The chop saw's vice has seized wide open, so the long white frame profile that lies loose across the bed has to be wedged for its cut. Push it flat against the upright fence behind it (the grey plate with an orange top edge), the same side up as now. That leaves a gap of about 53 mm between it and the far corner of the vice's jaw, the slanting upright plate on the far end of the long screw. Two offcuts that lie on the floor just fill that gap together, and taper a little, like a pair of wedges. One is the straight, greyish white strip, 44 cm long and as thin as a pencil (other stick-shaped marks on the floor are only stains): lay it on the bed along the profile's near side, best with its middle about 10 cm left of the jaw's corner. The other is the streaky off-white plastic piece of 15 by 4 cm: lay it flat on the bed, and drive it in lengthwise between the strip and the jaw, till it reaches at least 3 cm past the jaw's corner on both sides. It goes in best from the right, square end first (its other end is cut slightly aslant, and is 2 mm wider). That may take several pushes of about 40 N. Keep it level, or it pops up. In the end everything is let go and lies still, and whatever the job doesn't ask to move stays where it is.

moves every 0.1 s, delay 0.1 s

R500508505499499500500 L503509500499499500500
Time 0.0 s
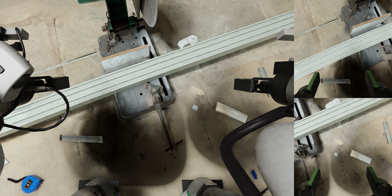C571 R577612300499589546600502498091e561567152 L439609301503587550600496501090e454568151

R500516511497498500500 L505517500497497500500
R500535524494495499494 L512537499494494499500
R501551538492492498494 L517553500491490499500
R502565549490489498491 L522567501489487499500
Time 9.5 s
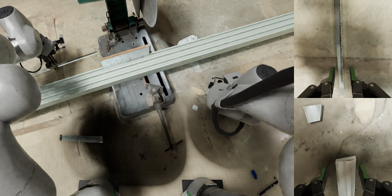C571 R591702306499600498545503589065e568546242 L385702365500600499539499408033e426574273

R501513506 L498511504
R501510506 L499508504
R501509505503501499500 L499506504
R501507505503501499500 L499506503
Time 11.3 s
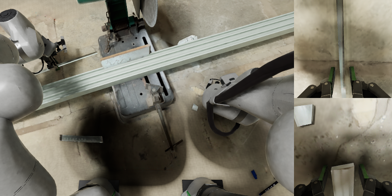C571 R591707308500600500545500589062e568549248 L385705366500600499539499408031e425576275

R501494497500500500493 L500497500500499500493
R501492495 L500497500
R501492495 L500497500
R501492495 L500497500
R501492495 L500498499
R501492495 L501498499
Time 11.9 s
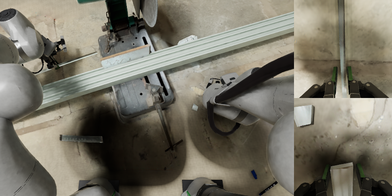C571 R591707309500600500545500589055e568549248 L385705366500600499539500408023e425576275

R499493495 L501498499
R497493495 L501498499
R496495496499501501460 L501498498500499500476
R496497498499501500460 L501498498500499500476
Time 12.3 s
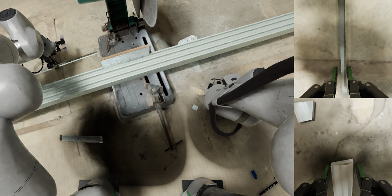C571 R592705308500600500545500589054e568548246 L385705366500600500539500408022e425576275

R497499499499501500460 L501499498500500500480
R499501500499500500460 L501499498500500500488
R500502500500500500460 L501499498500500500488
R501502501500500500460 L501499498500500500488
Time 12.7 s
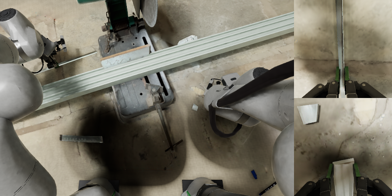C571 R591704307500600500545500589042e568547245 L385705366500600500540500408012e425576275

R501502501 L501499498
R502502501 L501499498
R502502501 L501499498
R501502501 L501499498
R501497502 L500494498
R501493502 L499490499
R501483504500504500490 L497476498
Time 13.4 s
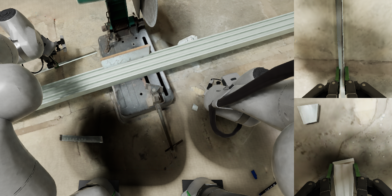C571 R591704307500600500545500589042e568547244 L385704366500600500540500408012e426575274

R501473506500508500490 L496464497
R499466510500518500490 L495447494
R498462514501526500490 L495435492
R497462516501533500490 L496429487
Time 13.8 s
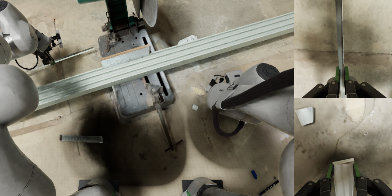C571 R592699308500600499555501583042e568545240 L384694366499600500540500408012e427571271

R497464518500537500490 L498429482
R497467519500538500490 L503436471500502500490
R497470521500539500490 L508443461501502500490
R495474522500540500490 L515454445503503501490
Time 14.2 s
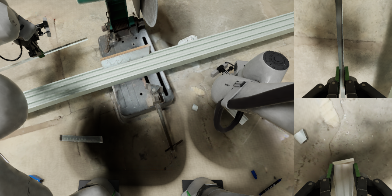C571 R591690313499600500582500557042e568543233 L383672362499600501541501409012e430560261

R494476523500540500490 L521462433504503502490
R492480523500540501490 L528469423506504502490
R491483523500539501490 L532473419508504503490
R489487524501540502490 L539477423509504503490
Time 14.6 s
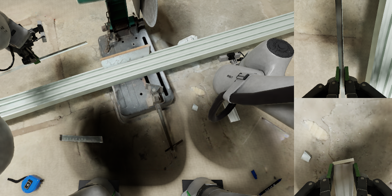C571 R590683319499600501598501519042e567543231 L389661345499600503541503409012e437549244

R486489524501540502490 L544479429509504504490
R484492526502540503490 L554483443509504504490
R483494527501540503490 L562487456509504504490
R482496528501540503490 L572491473509503503490
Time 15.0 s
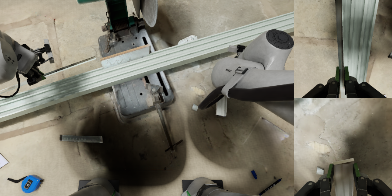C571 R587679325499600504598502478042e567543232 L403656325496600508539509408012e448541221

R482498529501541503490 L578495485509502503490
R482500530501541504490 L584497496509501503490
R482501531502541504490 L587499504509501502490
R483501532502541503490 L589500508509501501490
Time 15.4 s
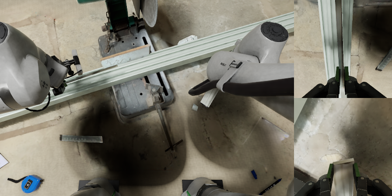C571 R583677331499600507580505441042e566543234 L426656319493599514536515408012e457541207

R483501533502541503490 L590501511508501501490
R483501532502539503490 L588502512508500500490
R484501532502537502490 L587502513508500500490
R486502527502530502490 L579508513507500500490
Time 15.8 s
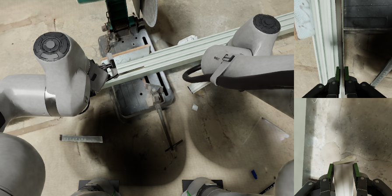C571 R579676338499600509549508414042e564544237 L453658319490598519535521409012e461541202

R489503523502523501490 L572515513506501499490
R493504516501514501490 L557529513505501499490
R496504512501508500490 L545541514503501498490
R497504510501504500490 L532549515502501497490
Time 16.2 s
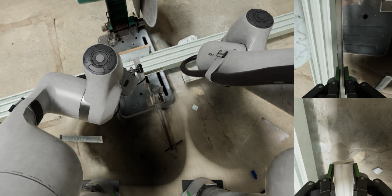C571 R576676343500599510529510405042e563545240 L471663319488596524534527410012e464542205

R497504509 L522552517501501497490
R497504508 L516545519501500496490
R497504508 L515538521501500495490
R497504507 L515526522501500494490
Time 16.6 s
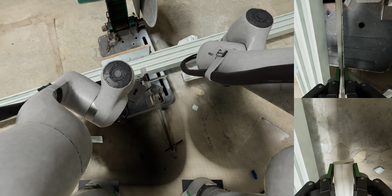C571 R576676343500599510526510404042e563545240 L474678319485596524533528410012e463541218

R498503506 L515517524501501494490
R498502504 L515509524501501495490
R499501502 L515504523502501495490
L515501521502500496490
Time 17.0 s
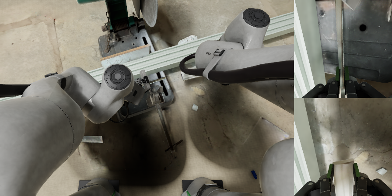C571 R575677345501599511526510404042e563546242 L474684320486596524534527410012e459542228

L515499519502500496490
L514498518502500496490
L513497517502501496490
L512497517502501496490
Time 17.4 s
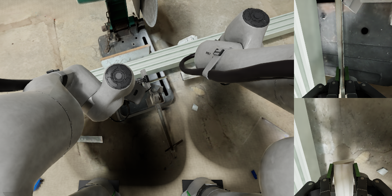C571 R575677345501599511526511404042e563546242 L475685321487596524534527410012e458542230

L510498514501501497490
L507499510
L505501505
L502501502
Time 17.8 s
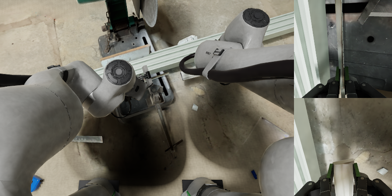C571 R575677345500599511526511404042e563546242 L477684325490596525535527410012e457543232

hold
L499499499
L498498498
L498498498
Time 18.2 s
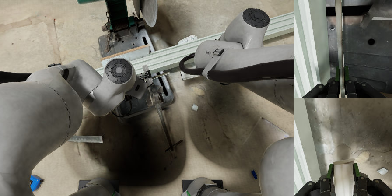C571 R575677345500599511526511404042e563546242 L478685326490596525534527410012e456543233

L498498498
L498498498
L498498498
L498498498
L498498498
L498498498
L499499498
L499499498
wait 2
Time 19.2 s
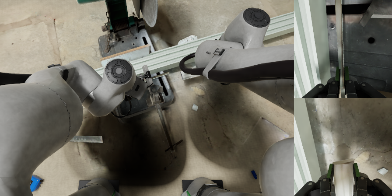C571 R575677345500599511526511404042e563546242 L477684326490596525535527410012e457543233

hold
hold
hold
hold
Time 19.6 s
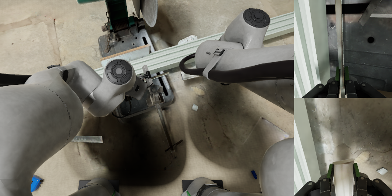C571 R575677345500599511526511404042e563546242 L477684325490596525535527410012e457543232

hold
hold
L501501501500500499514
L501501501500500499507
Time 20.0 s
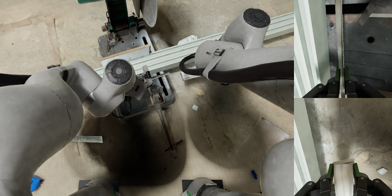C571 R575677345500599511526511404042e563546242 L477684325490596525534527410012e457543232

L501501501500500500506
hold
hold
hold
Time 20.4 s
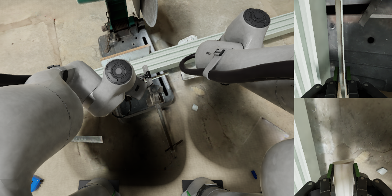C571 R575677345500599511526511404042e563546242 L478684325490596525534527410018e457543232

hold
hold
hold
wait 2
L501495499
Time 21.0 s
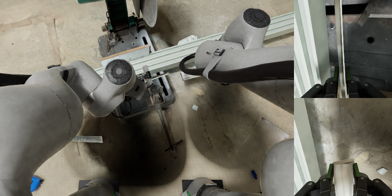C571 R575677345500599511526511404042e563546242 L478684325490596526533528410018e457543232

L501490497
R495500499 L501474491
R491501498 L498458485
R480502496 L488441473
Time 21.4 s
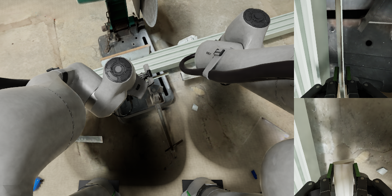C571 R575677345500599511526511404042e563546242 L480682325492597524536525410018e458542229

R470503495 L480429463502500503500
R461504494 L469427457503494498506
R456505493 L462430453504489492506
R456506493 L454443454505480484517
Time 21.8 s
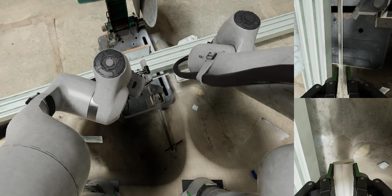C571 R565678343499599510528510405042e561546241 L474663317493597524542524413024e462542203

R459506492 L450454456505473477512
R466507494501502498490 L448464458505468472522
R471507495501502498490 L449470460505466469513
R477508497501502498490 L450472462506465467525
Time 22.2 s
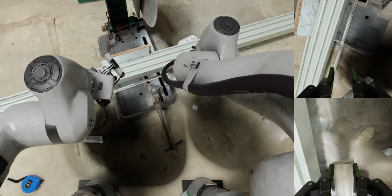C571 R553680340498599510528510405042e559545241 L458650307508596528573514433046e460549178

R481509498501502498490 L450472463506464467516
R483509500501502497490 L450471465506462467525
R483510501501502497490 L451469466506461466518
R482509503501502497490 L454470469507462467521
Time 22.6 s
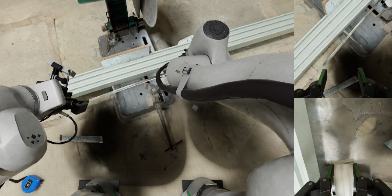C571 R547682339498599510528510405042e558546241 L443644299524589538592492461070e462557164

R481508504501502498490 L457470472507464469512e548534476
R481507505 L468476478506471475515e542525487
R481507506 L478481484504478481506
R481506507 L490487491503487487500
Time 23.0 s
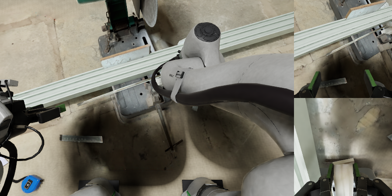C571 R542682338498599511528511405042e556546241 L428637291532579553594466493089e472565157

R479506507500501497490 L499491496502493492500
R478507507 L504494499502497495500
R477507506 L505495500502498496500
R480507505 L505495500502498497500
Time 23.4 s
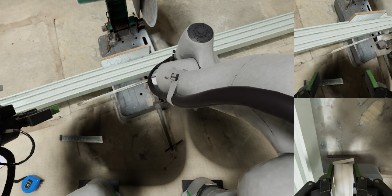C571 R537682339498599512528512405042e555546241 L426635289533576556592461500090e476567157

R484507504499500498490 L505495500502499497500e511503501
R488507504 L504495499e511503502
R491507503 L501497499
R492507503
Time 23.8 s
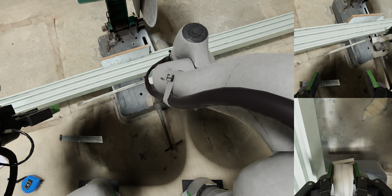C571 R535682339498599512528512405042e554546242 L427634289535574557590457501090e476567157

R493506502
R493506502
R494506502
R496505501
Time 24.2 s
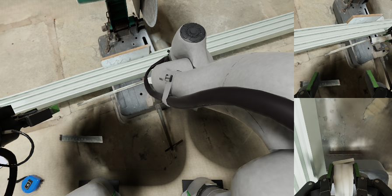C571 R533683340499599512528512405042e554547243 L427634289534574558591458501090e478568158

R498504500
hold
R504500500
R504499500
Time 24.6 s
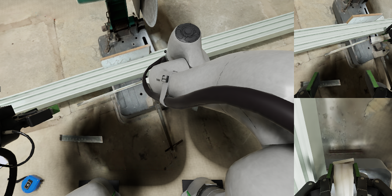C571 R532684340500599511528511405042e553547244 L427634289534574558591458500090e478568158

R504499500
R505498500
R506497500
R510495500
R514493500
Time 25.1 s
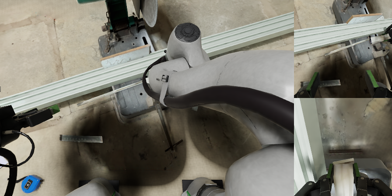C571 R532684340500599511528511405042e553547244 L427634289534574558591458500090e478568158

R521493500
R527492499
R530493498501499499490
R532493497
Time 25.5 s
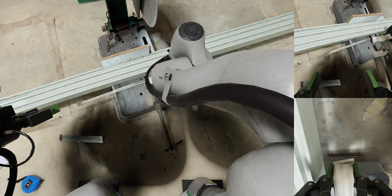C571 R536684340501599510526510404042e554547244 L427634289534574558591458500090e478567158

R528494495
R523496494501498500490
R517497493
R512498493502498499490
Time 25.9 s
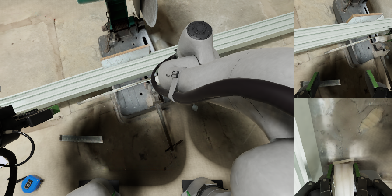C571 R542685341502599510525509404042e555547245 L427634289534574558591458500090e478567158

R509499494502497499490
R507499495503498499490
R506498496503499500490
R505497497503499501490
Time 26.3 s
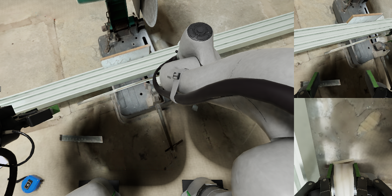C571 R544686340504600509527508404042e555547245 L427634289534574558591458500090e478567158

R504496499503500501490
R504495500504500501490
R504495500504500501490
R503495500503499501490
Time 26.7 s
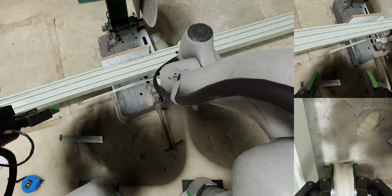C571 R544686339504599509527508404042e555547245 L427634289534574558591458500090e478567158

R502495499
R501495499
R501496499
R501498499
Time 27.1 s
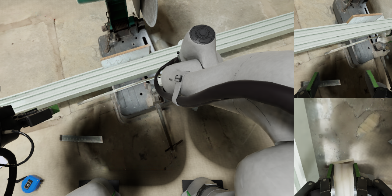C571 R545685339503599512527510404042e556547243 L427634289534574558591458500090e478567158

hold
hold
hold
R499501501
